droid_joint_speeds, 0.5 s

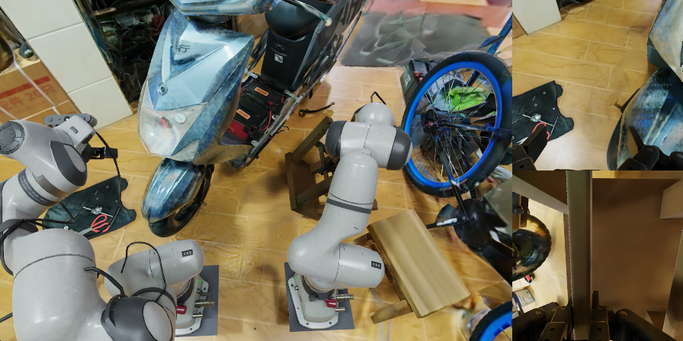R joints -13 44 -18 -105 48 98 -65, 476 -349 215, -15 76 -64, 0 -64 -76, 18. L joints 16 -50 21 -153 1 128 30, 344 450 584, 46 -2 -89, 1 -100 3, 88. Camera -172 -17 1348, 50 -2 -86, -4 -100 0

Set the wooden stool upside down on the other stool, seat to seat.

[0.00, -0.09, 0.00, -0.04, -0.04, -0.03, 0.04, 1.00, 0.00, 0.00, 0.00, 0.00, 0.00, 0.00, 0.00, 0.00]
